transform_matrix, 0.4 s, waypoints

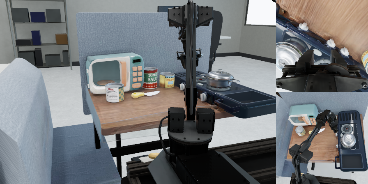R 362 -173 118, -10 -18 -98, 78 59 -19, 33. Camera -432 226 290, 92 -23 -30, -24 -97 0
matrix: -0.612 0.784 -0.104 0.362 0.787 0.590 -0.179 -0.173 -0.079 -0.191 -0.978 0.118; gripper: 0.033

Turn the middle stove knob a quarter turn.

matrix: -0.392 0.892 -0.224 0.382 0.914 0.352 -0.201 -0.137 -0.100 -0.283 -0.954 0.087; gripper: 0.029
